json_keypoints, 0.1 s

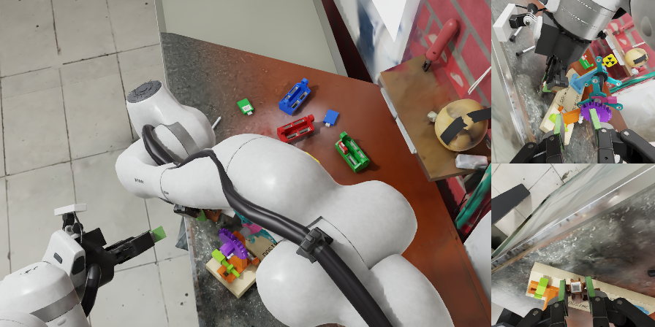R 559 15 87, -29 -19 -94, 84 -52 -15, 27. L 467 122 219, 43 -80 -43, -31 -57 76, 36. Camera 2 62 1208, 50 -13 -86, -25 -97 0
{"right": {"points": [593.1, 37.6, 199.2, 539.0, 27.1, 90.1, 578.5, 2.4, 83.0]}, "left": {"points": [415.1, 217.4, 269.9, 458.3, 105.8, 240.3, 475.5, 138.1, 197.4]}}

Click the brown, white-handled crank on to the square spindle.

{"right": {"points": [605.6, 28.7, 217.7, 555.6, 26.6, 108.2, 570.6, 14.4, 103.4]}, "left": {"points": [437.3, 193.2, 307.0, 477.7, 87.1, 258.8, 493.5, 125.8, 220.4]}}
